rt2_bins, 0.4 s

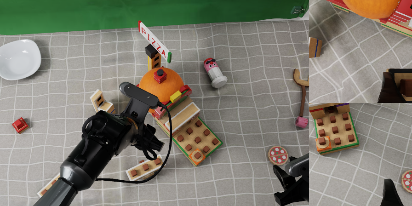R 240 -249 169, 65 25 -72, 36 -93 0, 36. L 351 57 144, 30 -21 -93, -55 -83 1, 31. Camera 94 41 929, 38 -3 -92, -7 -100 0

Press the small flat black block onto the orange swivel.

0 128 128 129 128 128 128 166 121 94 117 123 120 114 211
